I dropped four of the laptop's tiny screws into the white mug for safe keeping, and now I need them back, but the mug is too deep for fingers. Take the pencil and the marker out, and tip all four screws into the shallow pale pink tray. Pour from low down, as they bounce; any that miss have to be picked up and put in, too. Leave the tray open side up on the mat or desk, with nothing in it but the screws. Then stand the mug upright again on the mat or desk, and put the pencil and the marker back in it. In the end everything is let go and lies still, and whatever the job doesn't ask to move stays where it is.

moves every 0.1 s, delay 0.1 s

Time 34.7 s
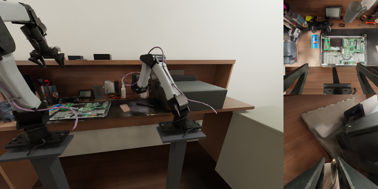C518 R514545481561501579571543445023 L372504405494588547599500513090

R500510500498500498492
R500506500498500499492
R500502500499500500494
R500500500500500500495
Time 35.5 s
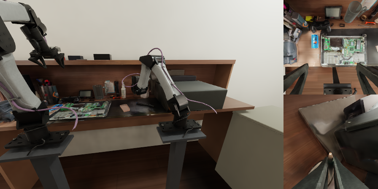C518 R514547481560502580572541444009 L372504405494588547599500513090

R502479489
R503469483502501500500
R505457480503501501500
R504450477505501502500
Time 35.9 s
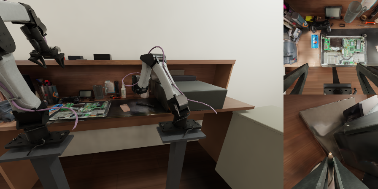C518 R515545479560502580573540444009 L372504405494588547599500513090

R503448475506501502500
R504449474506501502500
R504453470504500501500
R504453465502499500500
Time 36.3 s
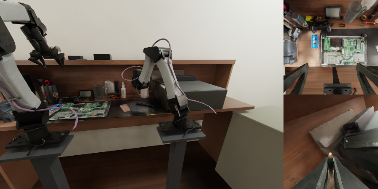C518 R515531473559499580573543447009 L372504405494588547599500513090

R504459459499497499500
R503466456495495497500
R503476458492494495500
R501485461489491493500
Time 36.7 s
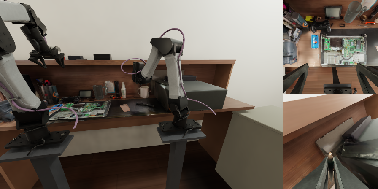C518 R516519461555499583576543450009 L372504405494588547599500513090

R499491463486490492500
R496502470483488490500
R493509477481486488500
R492519482479485486500
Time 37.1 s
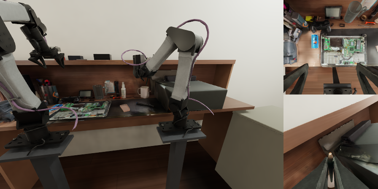C518 R515513450547505588583534455009 L372504405494588547599500513090

R491524483478484485500
R491522482479484485500
R492519482479484486500
R492517482480484487500
